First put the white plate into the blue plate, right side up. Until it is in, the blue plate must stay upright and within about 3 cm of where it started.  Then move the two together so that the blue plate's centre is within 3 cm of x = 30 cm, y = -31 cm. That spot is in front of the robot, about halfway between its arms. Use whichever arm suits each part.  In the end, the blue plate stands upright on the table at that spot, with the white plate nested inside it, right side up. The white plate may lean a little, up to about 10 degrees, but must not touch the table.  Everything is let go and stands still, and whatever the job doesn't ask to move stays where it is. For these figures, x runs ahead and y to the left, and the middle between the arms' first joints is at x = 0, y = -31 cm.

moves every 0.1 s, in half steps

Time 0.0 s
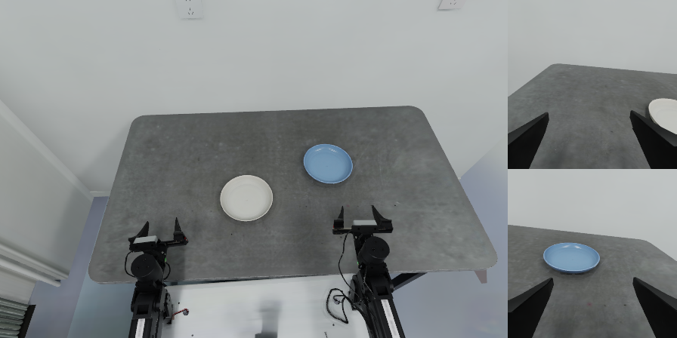C556 R579709354508512599599484493090 L423709344494512599599492507091

R492502503496498502500
R483504507492498503500
R465504516483496511493
R450496525477496516493
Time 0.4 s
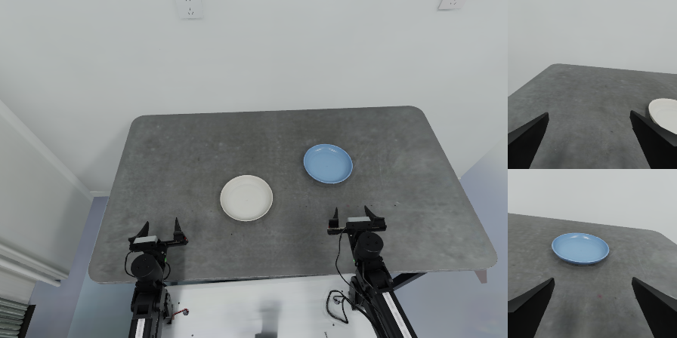C556 R573713356504523597599487499086 L423709344494512599599492507091

R436492532471496520488
R427496537466496524491
R423502539464496526488
R419510539462494525492
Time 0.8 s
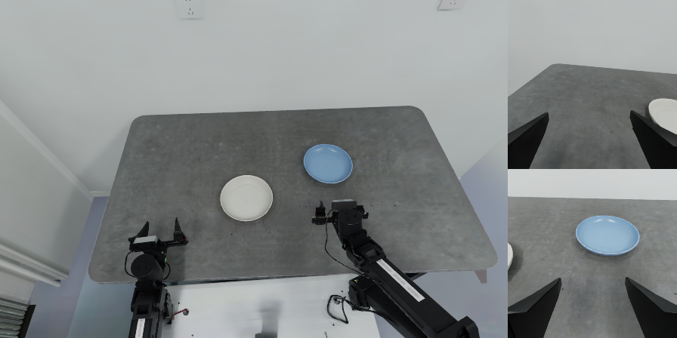C556 R559715362495546588600500506070 L423709344494512599599492507091

R417514536460492525488
R415516536458492525492
R413518534458492525488
R414520532458490525492
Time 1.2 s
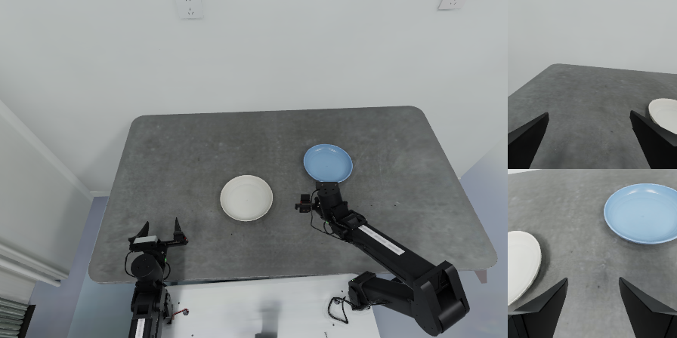C556 R543719369481567572598517510056 L423709344494512599599492507091

R414520532458490525488
R414522532458490525492
R416522532458490523489
R418522530458490523492
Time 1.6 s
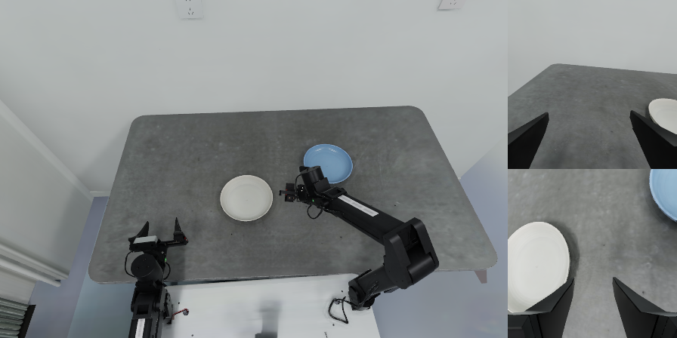C556 R526724375466580549593534510041 L423709344494512599599492507091

R432520525463492519491
R444518520469494516495
R463512516479496511500
R475506510487498507500
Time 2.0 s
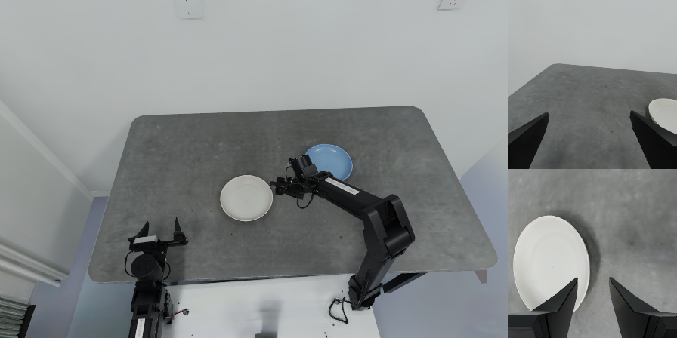C556 R517727379457584533590544506035 L423709344494512599599492507091

R487500507494500502500
R494498506
R496498504
R496500506
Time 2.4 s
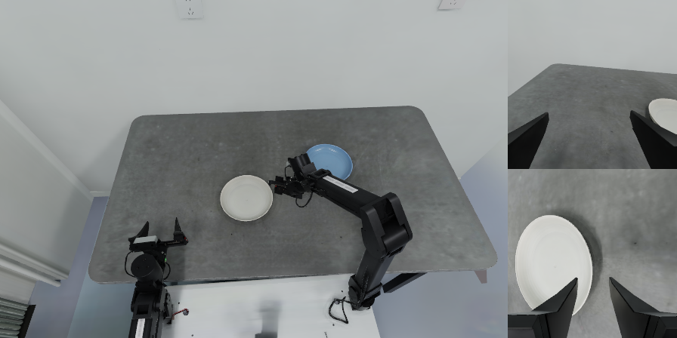C556 R516728379456584532589545506035 L423709344494512599599492507091

R496498506
R498498504
hold
hold
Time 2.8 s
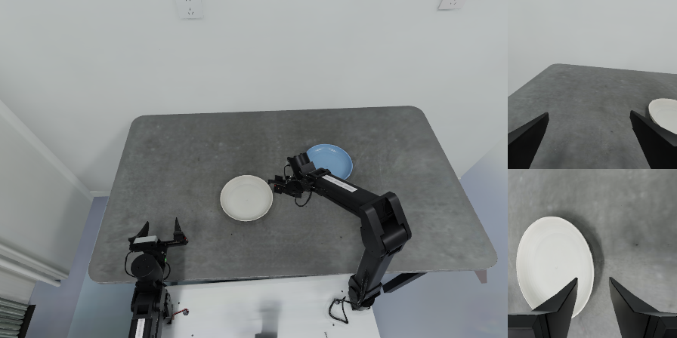C556 R516727379456584532589545505035 L423709344494512599599492507091

hold
R494514502
R486526501
R482534503500500502492
R484534503500502500492
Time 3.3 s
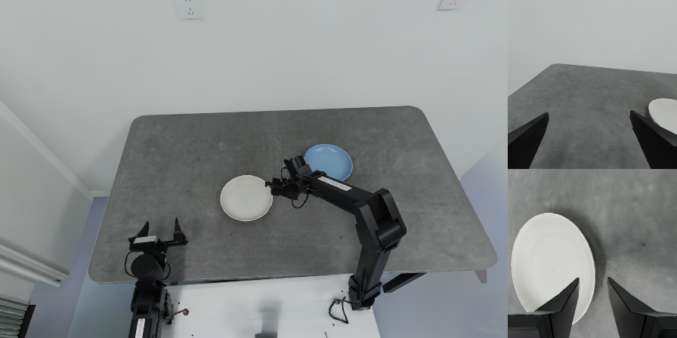C556 R513732379456584531589545505029 L423709344494512599599492507091

R486530503502502500495
R488524501
R492520501
R494516502
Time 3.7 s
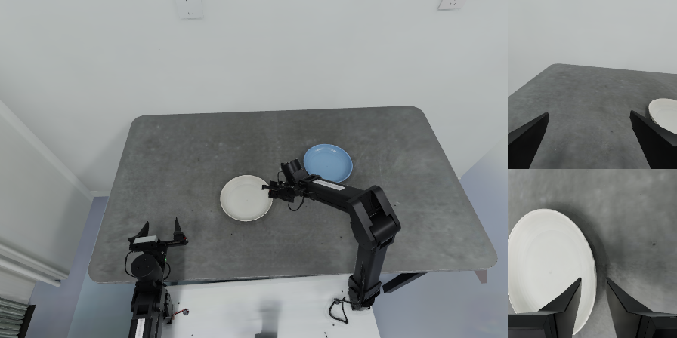C556 R511736379456584531589545505027 L423709344494512599599492507091

R494516502
R496516502
R496516500
R496514500
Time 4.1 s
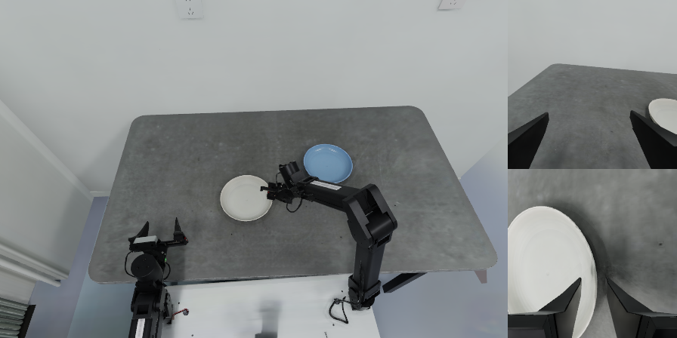C556 R509739379456584531589545505027 L423709344494512599599492507091

R498510500500500500474
R502506500500500500474
R502502500500500500489
hold
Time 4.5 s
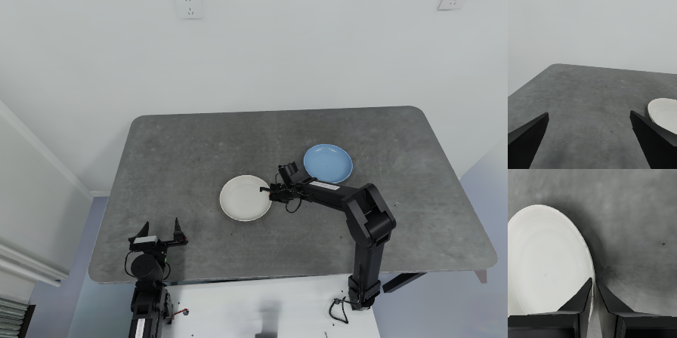C556 R509739379456584531589545505003 L423709344494512599599492507091

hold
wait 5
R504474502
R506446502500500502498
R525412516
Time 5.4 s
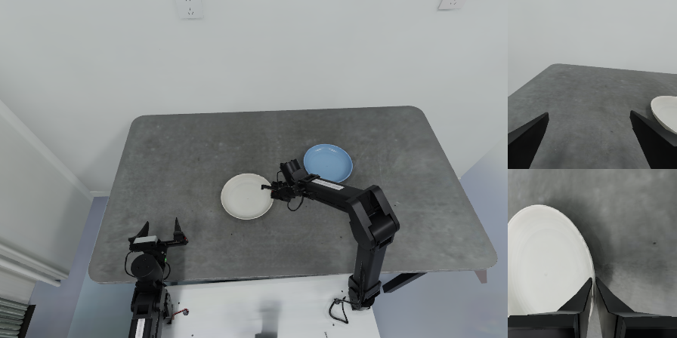C556 R511734380456584531589545504003 L423709344494512599599492507091

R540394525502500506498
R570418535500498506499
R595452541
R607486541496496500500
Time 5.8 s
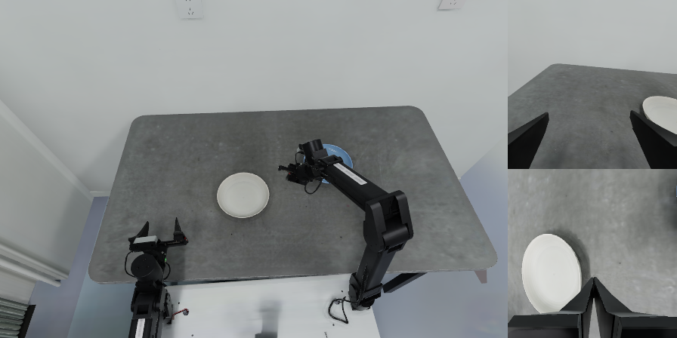C556 R527720389454583533588548502000 L423709344494512599599492507091

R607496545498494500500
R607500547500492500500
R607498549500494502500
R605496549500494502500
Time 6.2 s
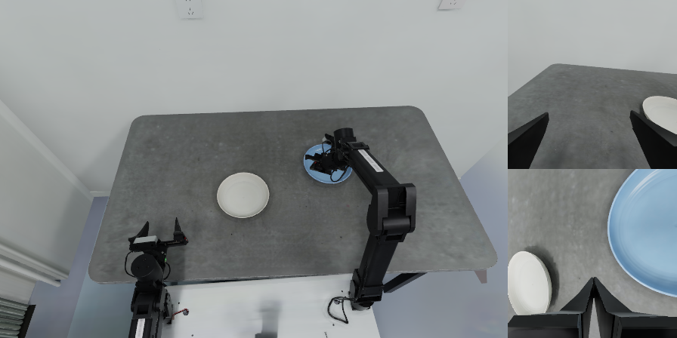C556 R550720400454583533588548502000 L423709344494512599599492507091

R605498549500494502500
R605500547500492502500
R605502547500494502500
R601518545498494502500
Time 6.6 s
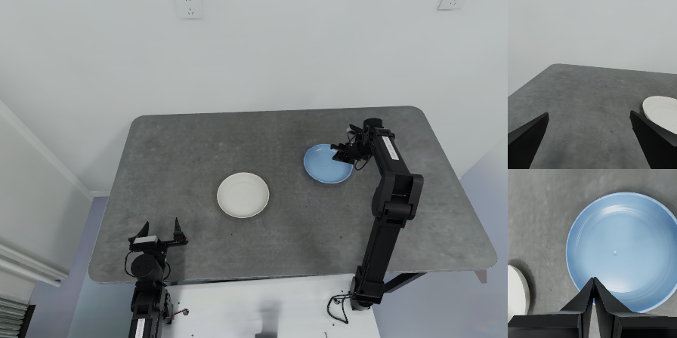C556 R572721411454583533588548502000 L423709344494512599599492507091

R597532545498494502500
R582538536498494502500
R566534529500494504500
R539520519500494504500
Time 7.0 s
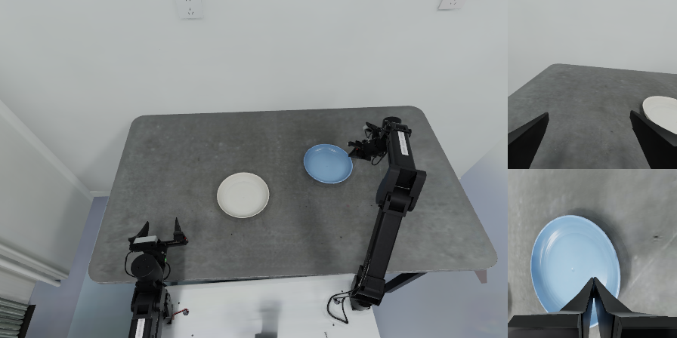C556 R589728419454583532588547503000 L423709344494512599599492507091

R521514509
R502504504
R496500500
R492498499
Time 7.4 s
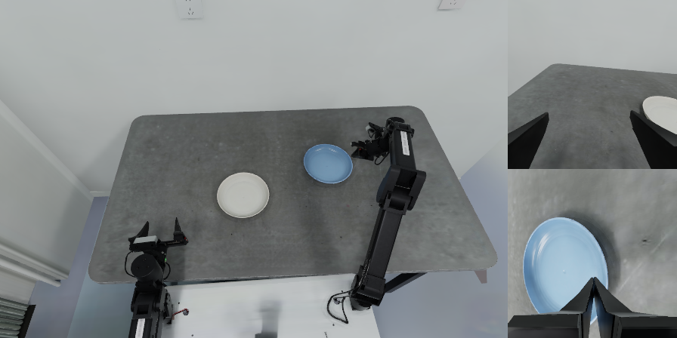C556 R592729419454583531588548504000 L423709344494512599599492507091

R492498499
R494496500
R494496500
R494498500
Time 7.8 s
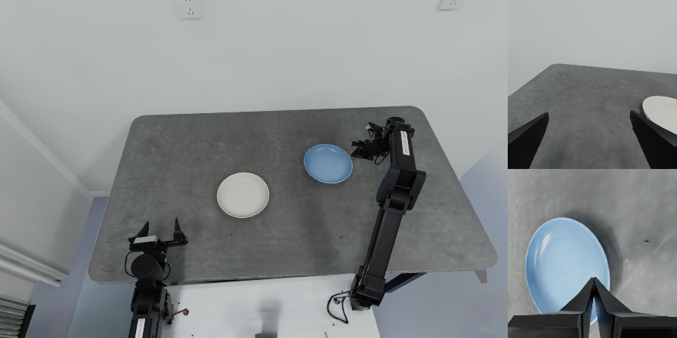C556 R591729419453583531587548504000 L423709344494512599599492507091

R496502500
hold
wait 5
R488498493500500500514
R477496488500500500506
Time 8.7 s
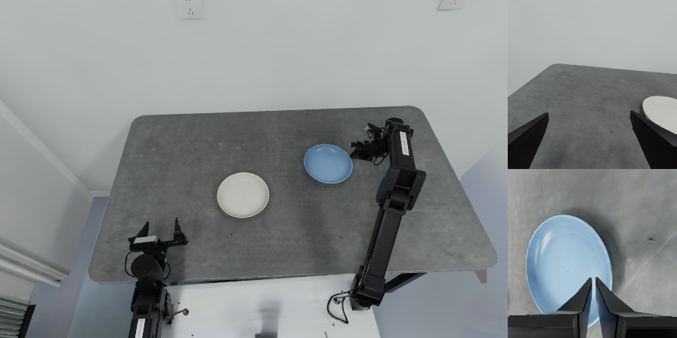C556 R589729418452582530587549505006 L423709344494512599599492507091

R447492476
R426486469
R402486461504502496507
R393488457504504494507
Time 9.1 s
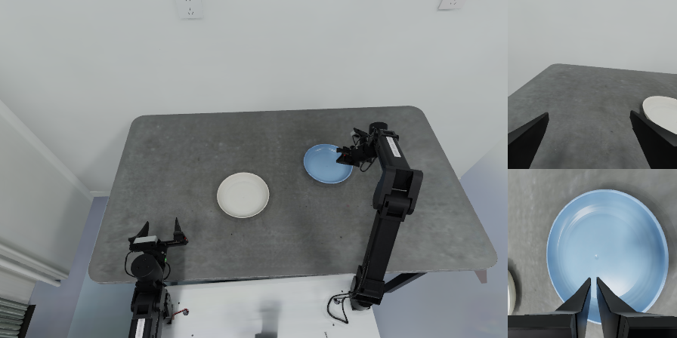C556 R573728410451582529587549506007 L423709344494512599599492507091

R389490454502506496509
R391490454502506496506
R393494455502506496508
R391494454502506496505
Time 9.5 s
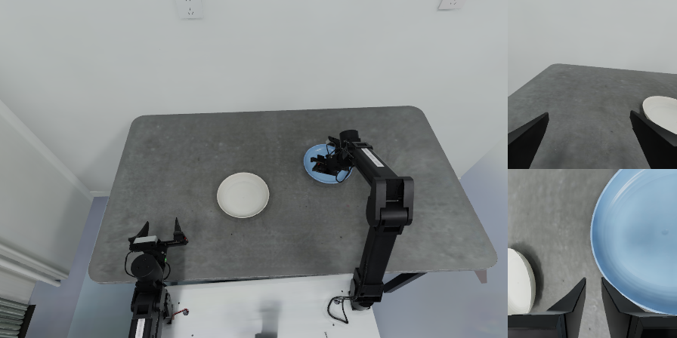C556 R549727399453583529588548507018 L423709344494512599599492507091

R391496454502506496507
R393498455502508496505
R395500455504508498507
R397500457504508498505
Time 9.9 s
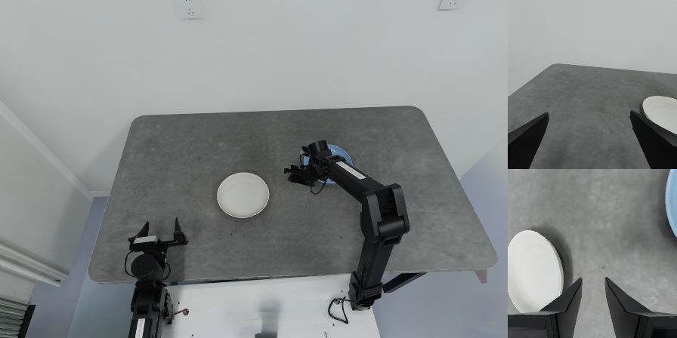C556 R526727388453584529588546508026 L423709344494512599599492507091

R414500466504508498506
R430500473502508498500
R459500487502508498500
R474498494502508498500
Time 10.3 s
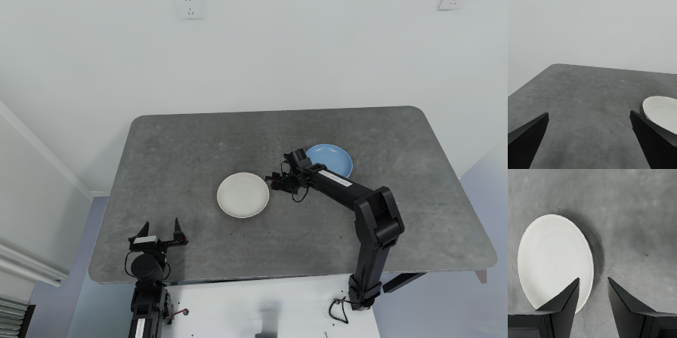C556 R513727382454584529588546507031 L423709344494512599599492507091

R494500502502508496500
R502500504502506498500
R506498506504504498500
R508498507
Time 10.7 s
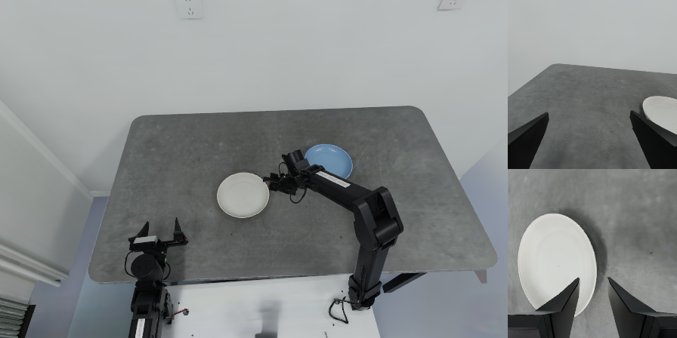C556 R512728382454584530589546506031 L423709344494512599599492507091

R508496507
R506496506
R506498506
R504500504
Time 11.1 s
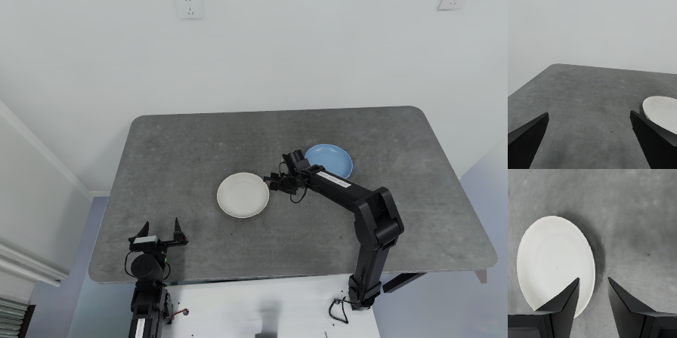C556 R512728383455584531589545506031 L423709344494512599599492507091

hold
hold
hold
R494512500
R488526499
